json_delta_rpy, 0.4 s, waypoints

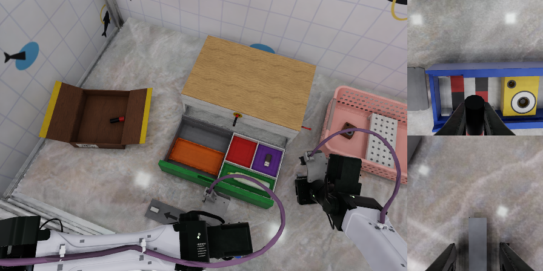R 394 -205 15, 37 20 -91, 47 -88 -1, 33. L 176 6 62, 21 -4 -98, -2 -100 4, 13. Camera 144 0 753, 36 14 -92, 35 -94 0

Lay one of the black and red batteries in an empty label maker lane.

{"right": {"position": {"x": 0.0, "y": -0.2, "z": 0.0}, "rotation": {"roll": -0.1, "pitch": 0.0, "yaw": 0.0}, "grip": 0.34}, "left": {"position": {"x": 7.2, "y": -10.0, "z": 5.1}, "rotation": {"roll": -2.5, "pitch": -2.5, "yaw": 1.3}, "grip": 0.00}}
